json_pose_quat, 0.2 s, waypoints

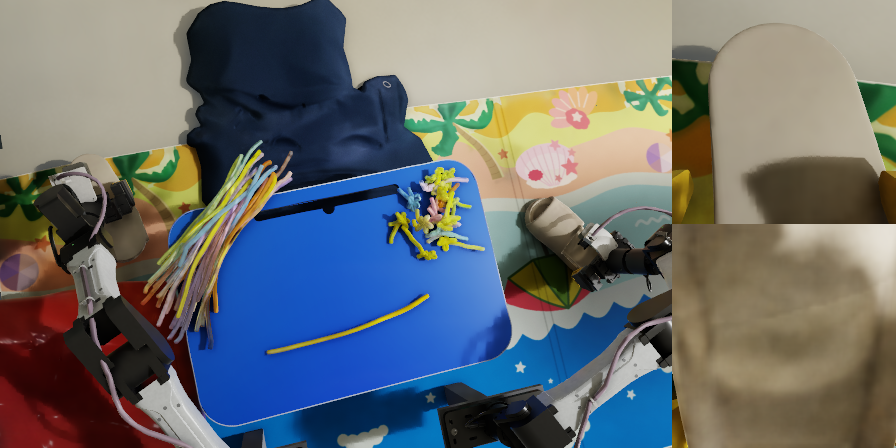R 234 -638 -213, 8 10 -99, 55 -84 -4, 94. L 584 469 -172, 61 7 -79, 16 -99 3, 94. Camera 331 137 952, 9 -15 -99, -19 -97 13
{"right": {"position": [0.234, -0.638, -0.213], "rotation": [0.039, -0.956, -0.285, -0.053], "gripper": 0.094}, "left": {"position": [0.584, 0.469, -0.172], "rotation": [0.011, -0.942, -0.080, -0.325], "gripper": 0.094}}

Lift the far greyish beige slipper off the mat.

{"right": {"rotation": [0.039, -0.957, -0.283, -0.053]}, "left": {"position": [0.581, 0.473, -0.174], "rotation": [0.017, -0.943, -0.082, -0.321]}}
